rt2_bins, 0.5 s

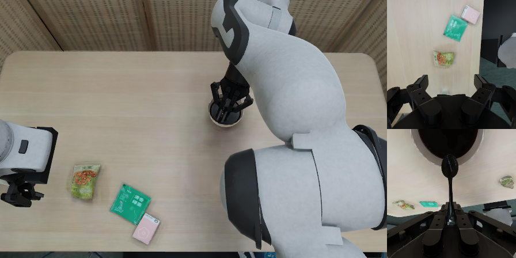R 527 -150 154, -63 33 -70, -44 -90 -3, 7. L 326 253 299, -1 2 -100, -100 3 1, 85. Camera 199 -63 888, 36 0 -93, 0 -100 0

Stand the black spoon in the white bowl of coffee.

0 136 129 126 130 136 124 255 128 128 128 128 128 128 0
